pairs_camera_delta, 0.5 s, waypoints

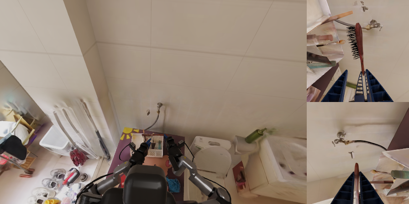R 89 268 1148, -29 -49 82, 3 85 52, 9. L -24 303 1115, 43 -46 78, 7 -84 -54, 35. Camera 1229, 3 -68 -73

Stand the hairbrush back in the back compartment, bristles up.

R: position x=-13 y=+22 z=+1 rotation rx=-1.6 ry=-2.0 rz=+5.8 grip=-9 | L: position x=+0 y=+0 z=+0 rotation rx=+0.1 ry=+0.1 rz=+0.0 grip=-1
